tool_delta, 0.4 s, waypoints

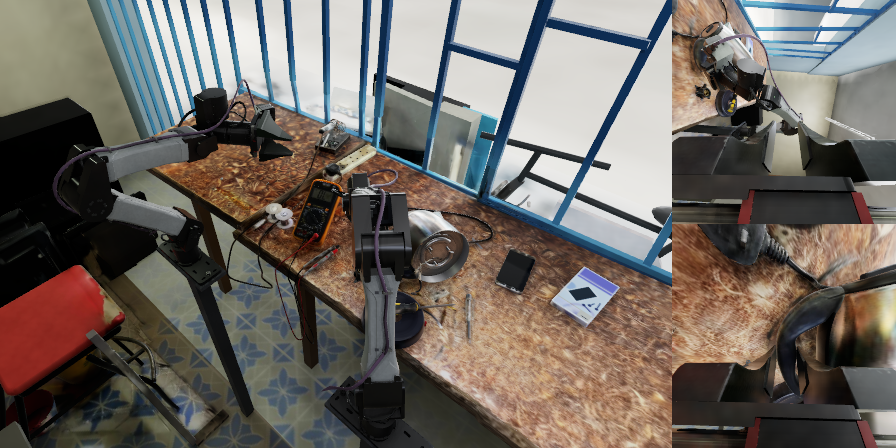R 127 824 732, 36 88 32, 92 -39 2, 30. L -113 531 811, 100 4 -7, 5 -100 5, 34. Camera 853, 0 70 72, 100 0 0

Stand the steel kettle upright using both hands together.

R497499501501499499516 L500500500500500500513
